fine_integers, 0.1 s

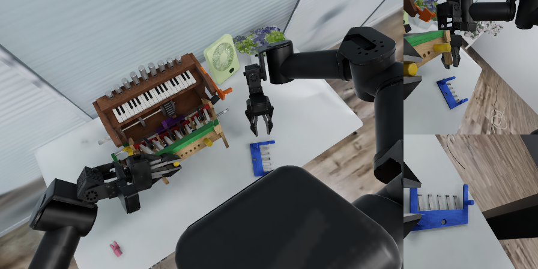R 267 -293 93, -72 14 -68, 44 85 -28, 33. L 297 34 248, -19 -91 -37, -70 39 -60, 18. Camera 163 28 848, 26 -16 -95, -52 -85 0
26732,-29346,9325,-6790,-22215,1005,3301,29687,3398,24805,7250,-20938,12837,1762

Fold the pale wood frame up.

26722,-29341,9328,-6773,-22223,1008,3388,32738,3213,27032,7952,-19977,12095,0
